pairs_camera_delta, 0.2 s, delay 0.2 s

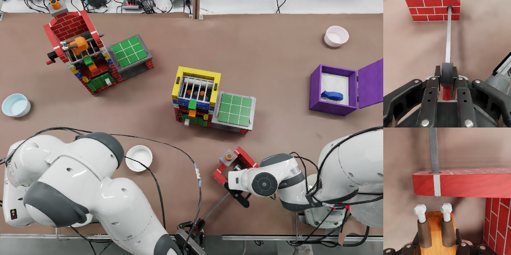R 230 217 1006, 4 15 99, -72 -69 13, 45. L 36 399 943, 51 -35 79, 73 66 -18, 19. Camera 1063, 0 -32 -95

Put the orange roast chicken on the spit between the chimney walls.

R: position x=-1 y=+6 z=+8 rotation rx=-1.0 ry=+1.1 rz=+0.1 grip=-40 | L: position x=+4 y=+0 z=+0 rotation rx=-0.2 ry=+0.3 rz=-0.1 grip=-19
